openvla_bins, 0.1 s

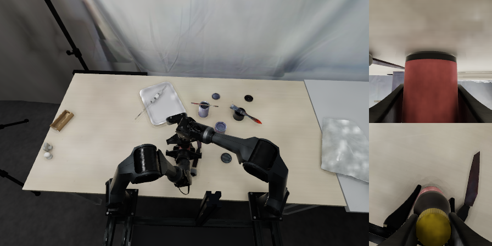R 2 76 896, -4 29 96, 95 -28 12, 30. L 3 111 972, 9 -46 88, -100 -8 6, 49. Camera 931, 0 -52 -86

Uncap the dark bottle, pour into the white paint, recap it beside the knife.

128 128 128 128 128 128 0 128 128 128 128 128 128 13
